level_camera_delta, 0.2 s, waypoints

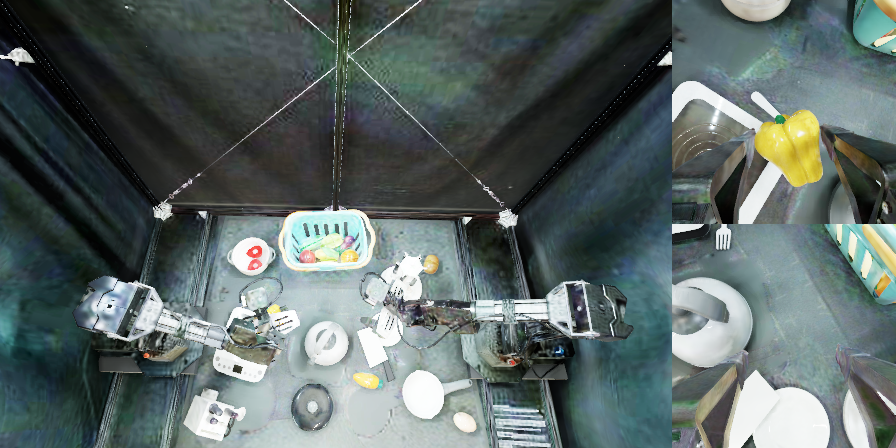R 99 1001 249, -63 73 26, 42 4 91, 68. L -159 1024 233, -12 81 58, 94 -9 33, 51. Camera 1127, 2 89 45, 100 -2 0

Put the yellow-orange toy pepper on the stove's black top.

R500500500500500500500 L448509468500500501458
